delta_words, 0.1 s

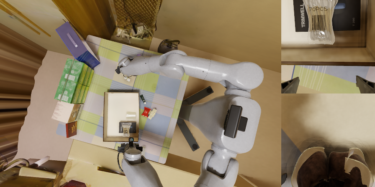R -142 1110 289, -25 93 26, -72 -1 -69, 81. L -75 948 -262, -17 98 5, 99 17 -4, 53. Camera 1134, 0 100 7, 100 0 0

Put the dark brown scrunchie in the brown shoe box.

R down 1 near 1 tipaway 0 open 1 L right 11 up 6 near 51 ccw 1 open 1
